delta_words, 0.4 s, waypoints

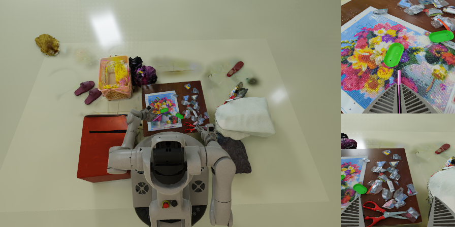R 257 1248 550, -1 61 79, 100 -2 3, 119. L -133 1429 719, 43 81 40, 69 0 -73, 2. Camera 1484, 0 89 46, 100 0 0

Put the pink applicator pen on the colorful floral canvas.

R open 1 L right 2 down 36 away 1 tipnear 1 tipleft 1 open 18
